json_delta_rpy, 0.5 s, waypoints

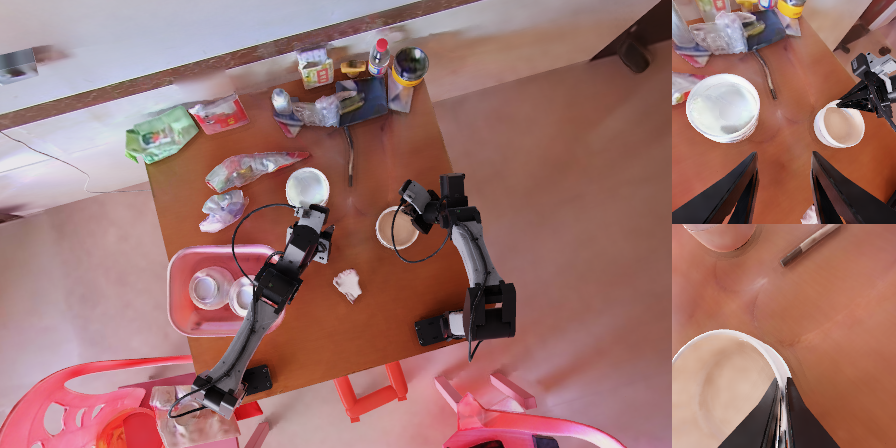R 337 -267 71, 30 53 -79, 66 -72 -24, 6. L 342 -40 239, 44 -50 -75, -55 -81 22, 44. Camera 255 -58 1461, 7 -1 -100, -27 -96 -1

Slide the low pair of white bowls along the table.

{"right": {"position": {"x": 33.3, "y": -15.3, "z": 3.0}, "rotation": {"roll": 0.4, "pitch": -1.8, "yaw": 0.5}}, "left": {"position": {"x": 0.2, "y": -0.2, "z": 0.3}, "rotation": {"roll": -0.1, "pitch": -0.1, "yaw": 0.0}}}
